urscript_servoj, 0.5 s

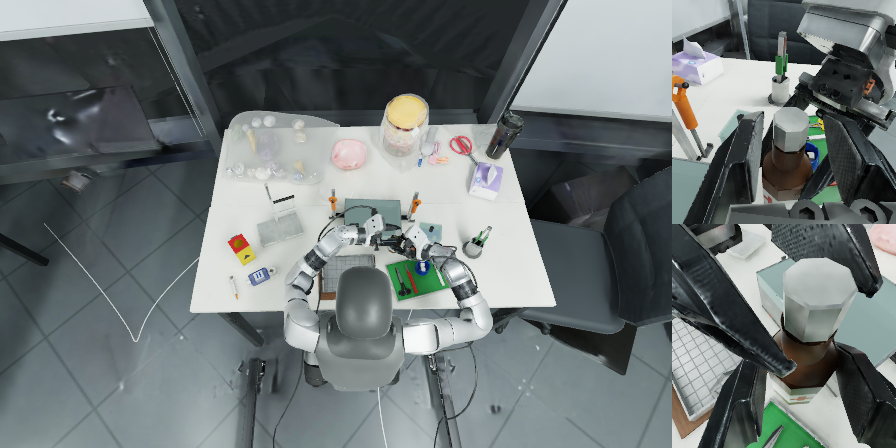R joints -31 -64 11 -17 56 39 33, 319 -112 151, 51 73 -47, 82 -57 0, 39. L joints -60 22 -30 2 -40 35 -34, 316 -114 202, 16 -97 -17, -99 -16 0, 36. Camera -173 44 1160, 47 3 -88, 5 -100 -1
servoj([-0.5360, -1.1250, 0.1923, -0.3012, 0.9812, 0.6864, 0.5829]) # right
rq_move(139) # right
servoj([-1.0495, 0.3793, -0.5304, 0.0379, -0.6970, 0.6105, -0.6014]) # left
rq_move(147) # left

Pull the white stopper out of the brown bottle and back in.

rq_move(179) # right
servoj([-1.0486, 0.3793, -0.5305, 0.0336, -0.6979, 0.6133, -0.5874]) # left
rq_move(230) # left
